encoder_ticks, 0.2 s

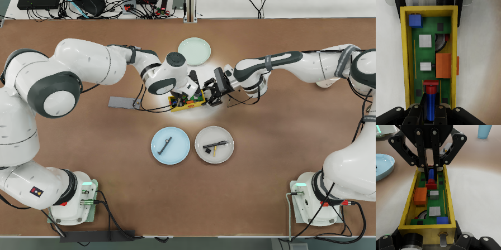R joints -21 68 57 -116 25 166 -116, 449 -42 20, -17 83 -53, 98 21 1, 71. L joints -29 36 -20 -110 22 143 15, 423 72 36, 2 1 -100, -98 -21 -2, 15. Camera -91 17 1055, 35 1 -94, 0 -100 -1
1812,2823,2697,731,2330,3940,733,71,1717,2457,1821,792,2298,3675,2217,15

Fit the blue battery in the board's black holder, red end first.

1811,2834,2689,739,2329,3943,729,30,1711,2493,1830,809,2303,3668,2218,0
